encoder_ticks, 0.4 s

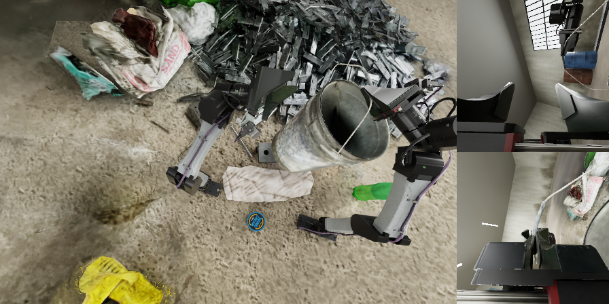R joints 13 95 129 -23 -43 95, 341 -82 619, 54 83 14, 12 9 -99, 6. L joints -11 79 92 49 66 49, 262 116 643, 2 -93 36, 33 -33 -88, 87. Camera -59 170 1058, 25 7 -97, 34 -94 2
2199,3132,3521,1788,1560,3127,6,1928,2946,3099,2607,2802,2603,87

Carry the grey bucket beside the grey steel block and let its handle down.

2062,3141,3549,1854,1459,3167,0,1929,2948,3101,2592,2801,2604,87
